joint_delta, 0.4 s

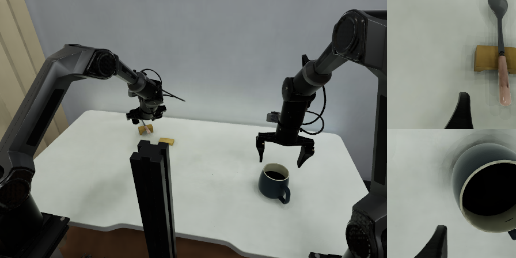R joints 11 120 -65 1 42 12, 339 -230 140, -4 -1 -100, -5 -100 1, 100. L joints -17 141 -94 61 40 -102, 525 251 107, 49 39 -78, 60 -80 -3, 60. Camera -228 -75 622, 81 14 -57, 17 -98 0

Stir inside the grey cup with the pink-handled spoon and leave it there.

R502511492500493501500 L495515489509497489499
